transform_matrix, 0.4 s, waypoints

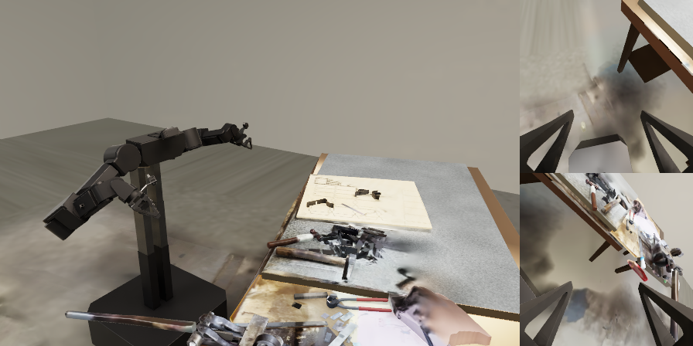R 510 -356 176, 75 32 -58, 64 -59 50, 99. L 142 638 137, 12 66 -75, 98 -17 1, 99. Base. Camera 1559 -1168 799, -55 76 -34, 81 59 0
right matrix: 0.181 0.635 0.751 0.510 0.742 -0.589 0.320 -0.356 0.646 0.499 -0.578 0.176; gripper: 0.099
left matrix: 0.125 0.985 0.120 0.142 0.735 -0.173 0.655 0.638 0.666 0.006 -0.746 0.137; gripper: 0.099
base: 0.000 0.000 0.000

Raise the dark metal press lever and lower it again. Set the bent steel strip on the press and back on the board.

right matrix: 0.181 0.635 0.751 0.510 0.740 -0.591 0.321 -0.356 0.647 0.498 -0.577 0.176
left matrix: 0.124 0.985 0.121 0.142 0.736 -0.173 0.655 0.638 0.666 0.008 -0.746 0.137
base: 0.019 -0.004 -0.023
